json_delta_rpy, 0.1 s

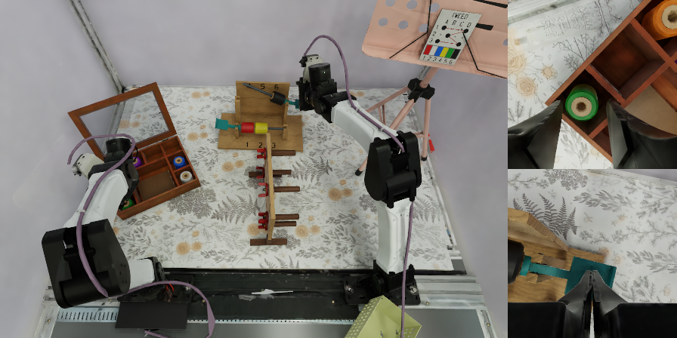R 580 -117 132, 79 18 -58, 23 -97 0, 0. L 244 437 84, 19 60 -78, 95 -31 -1, 45. Camera -125 44 896, 50 0 -87, 1 -100 1

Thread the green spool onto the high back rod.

{"right": {"position": {"x": 0.4, "y": -0.4, "z": 0.2}}, "left": {"position": {"x": -0.4, "y": 0.7, "z": -1.7}, "rotation": {"roll": 0.2, "pitch": -0.5, "yaw": 0.1}}}
